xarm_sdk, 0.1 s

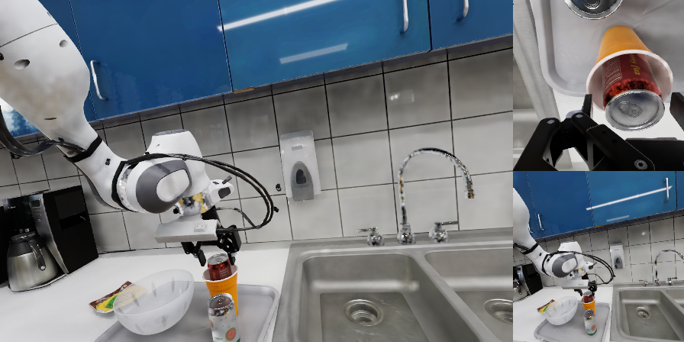R 492 -106 147, 29 -1 -96, 1 100 -1, 78. Camera -64 -371 430, 97 23 -11, 21 -97 -15
arm.set_servo_cartesian([492.0, -105.9, 147.4, -179.5, 16.6, 179.3])
arm.set_gripper_position(751)

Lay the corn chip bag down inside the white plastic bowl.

arm.set_servo_cartesian([490.7, -96.6, 180.1, -177.5, 15.0, 183.2])
arm.set_gripper_position(758)
